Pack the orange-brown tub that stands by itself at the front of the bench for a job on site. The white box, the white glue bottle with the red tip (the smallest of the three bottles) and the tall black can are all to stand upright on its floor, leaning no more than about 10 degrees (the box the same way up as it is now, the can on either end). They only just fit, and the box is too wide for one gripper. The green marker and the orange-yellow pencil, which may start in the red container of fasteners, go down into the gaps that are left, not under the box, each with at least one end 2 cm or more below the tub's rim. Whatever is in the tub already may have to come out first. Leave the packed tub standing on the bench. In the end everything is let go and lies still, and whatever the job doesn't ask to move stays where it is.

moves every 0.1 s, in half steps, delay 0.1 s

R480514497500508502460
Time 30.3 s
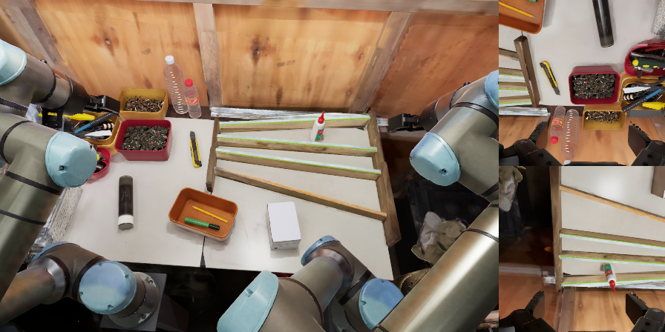C558 R602643368504587548400503504087 L410643381505588548400502507088

R460526494499518506460
R423550489498534512460
R403564486498544514460
R381580483496552516461
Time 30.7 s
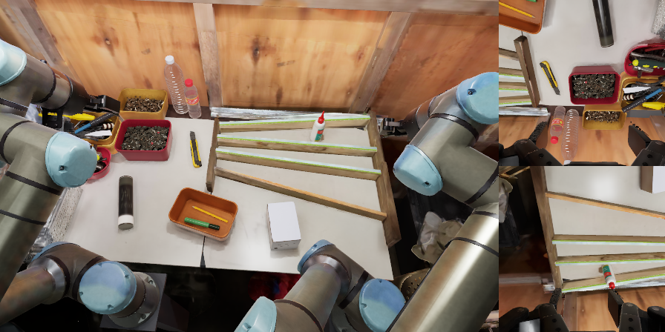C558 R593649367507588547402498518050 L410643381505588548400502507088

R377582482495554518468
R373584484495554520480
R373584484497554518495
R373586484495556518500
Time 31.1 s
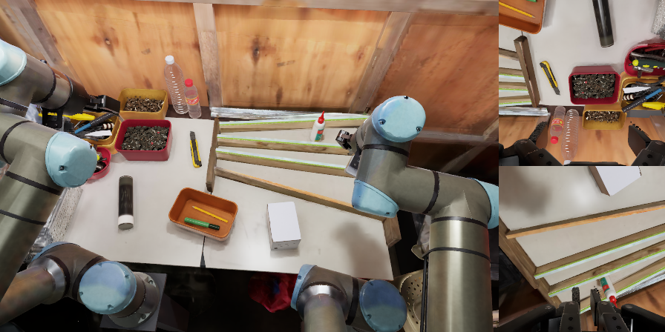C558 R570664364512590541414488550015 L410643381505588548400502507088

R373586482495556518500
R373586482495556520500
R373586482497556518500
R373586482497556518500
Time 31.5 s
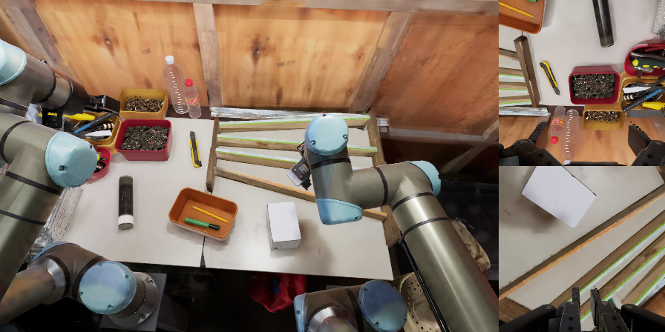C558 R547680360515593534439481577015 L410643381505588548400502507088

R373586482495556518500
R373584482495554518500
R371584483495556518500
R371584483497554518500
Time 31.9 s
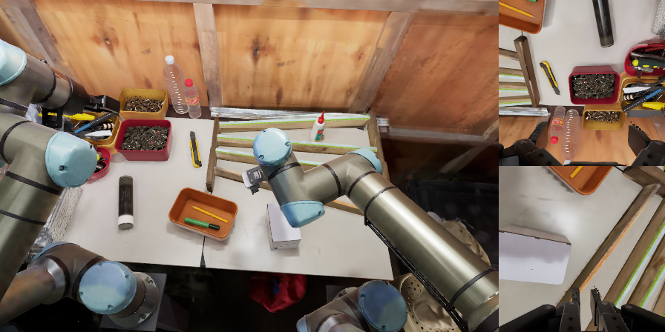C558 R523696357515595526473479594015 L410643381505588548400502507088

R371584483497556520500
R371584483497554520500
R371584483495556518500
R381578485496552516500
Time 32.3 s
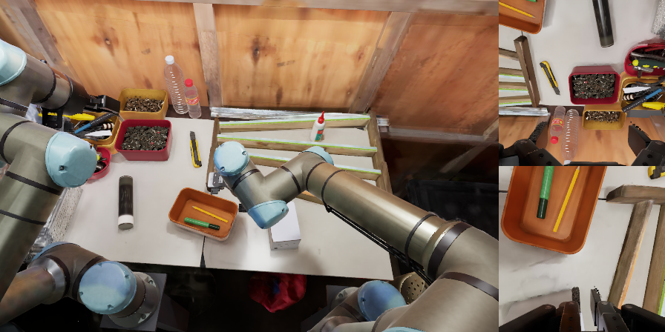C558 R500711354511598519510480597015 L410643381505588548400502507088

R391572484496548516500
R421552488498534512500
R443538492499524508500
R472516498499510504500
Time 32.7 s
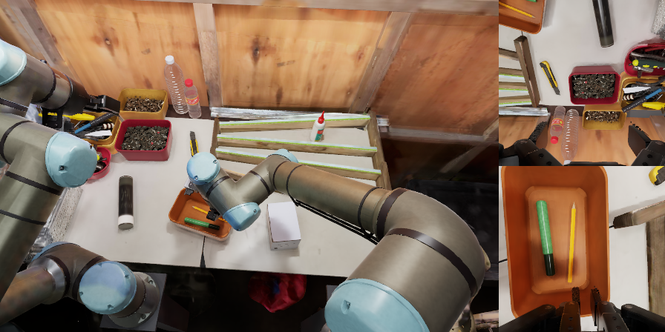C558 R482723351507599514538484591015 L410643381505588548400502507088

R486508500
hold
hold
hold
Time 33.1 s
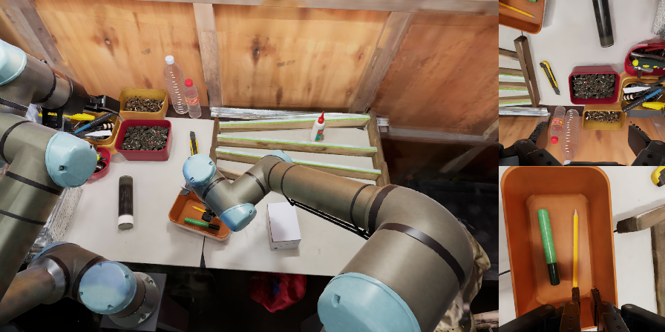C558 R479725351506599514541485590015 L410643381505588548400502507088

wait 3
R502524500
R502550500
R503576496
R503582496498502500500
R503572496
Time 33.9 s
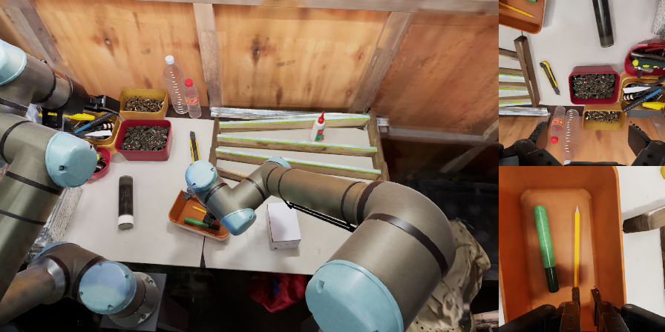C558 R479734351506599514541485590015 L410643381505588548400502507088

R502560498
R502544498
R502538498
R500522498
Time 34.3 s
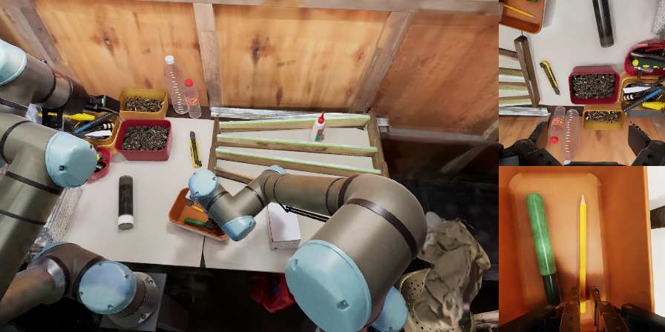C558 R480744351506599513542485590015 L410643381505588548400502507088

R500514498
R500506498
R502504498
R503502496
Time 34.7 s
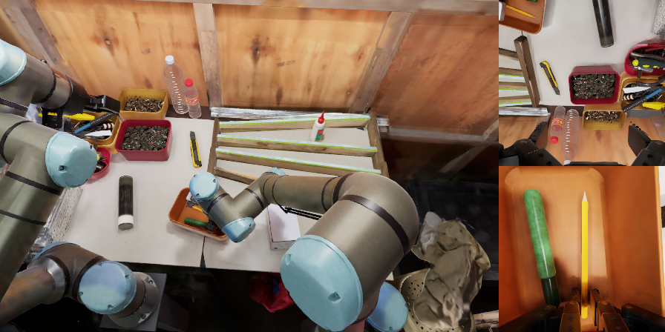C558 R479747351506599513542485590015 L410643381505588548400502507088

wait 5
R500500500
hold
R500502500
hold
R500502500498500500485
R500502500498500500485
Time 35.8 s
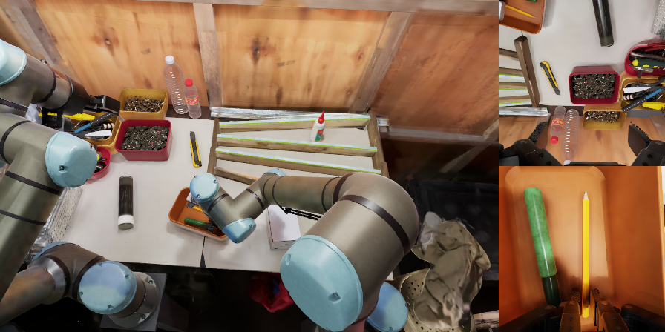C558 R480747351506599513542485590014 L410643381505588548400502507088

R500502500498500500486
R500502502500500500494
R500502502500500500494
R500502502500500500494
hold
hold
hold
R500500500
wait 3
R500474500 L513516494498510502460
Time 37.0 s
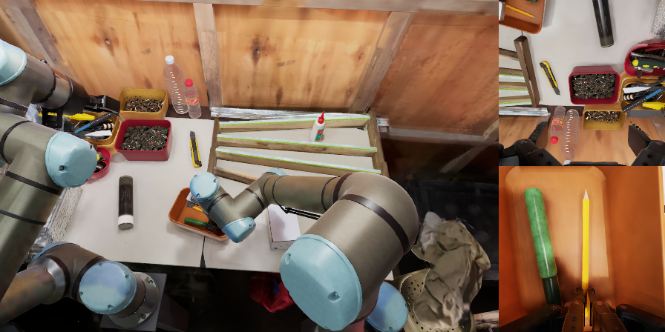C558 R480747351506599513542486590006 L410643381505588548400502507088

R500446500 L526532486495520503460
R500420502 L550562473489538508460
R500414502 L564578463486550510460
R500410502500498500494 L577598455484562514470
